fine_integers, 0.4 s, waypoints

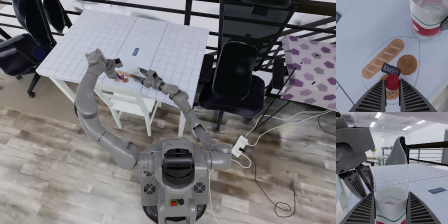R 640 261 94, 62 78 -13, 78 -62 1, 66. L 653 400 30, 34 -8 -94, -87 -40 -28, 28. Camera -194 39 1053, 47 0 -88, -2 -100 -1
64026,26129,9354,-18068,-8829,-15922,6557,65312,40042,2982,-24833,16453,-5048,2808

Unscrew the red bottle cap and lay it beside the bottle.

63836,26320,9553,-17997,-8886,-15940,2587,65518,40024,3136,-24802,16411,-5123,43
